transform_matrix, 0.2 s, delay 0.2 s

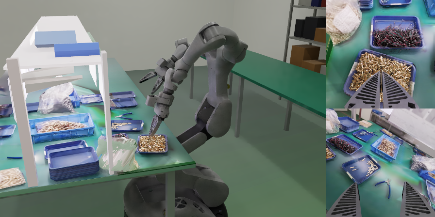R 366 -260 216, 76 2 -64, 34 -86 37, 119. L 465 154 77, 38 0 -93, -2 -100 -1, 3. Camera 948 1693 812, -32 -88 -34, -94 34 0
right matrix: 0.547 0.341 0.765 0.366 0.505 -0.863 0.023 -0.260 0.668 0.374 -0.644 0.216; gripper: 0.119
left matrix: 0.926 -0.018 0.378 0.465 -0.019 -1.000 -0.001 0.154 0.378 -0.006 -0.926 0.077; gripper: 0.003

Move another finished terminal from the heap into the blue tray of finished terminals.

left matrix: 0.922 -0.100 0.373 0.467 -0.094 -0.995 -0.034 0.115 0.375 -0.003 -0.927 0.082; gripper: 0.001
